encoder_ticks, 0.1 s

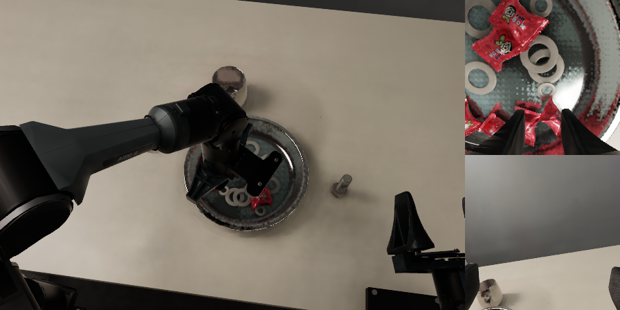R joints 11 1 -1 18 5 1, 180 -257 249, 98 20 4, 21 -93 -31, 100. L joints -39 112 -75 -1 58 72, 256 35 59, 1 1 -100, -89 45 -1, 28. Camera -13 -19 741, 42 6 -91, 13 -99 0
2171,2054,2037,2251,2101,2061,100,1610,3327,1196,2031,2707,2871,28

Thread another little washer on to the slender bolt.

2171,2054,2037,2251,2101,2061,100,1609,3327,1195,2027,2708,2871,27
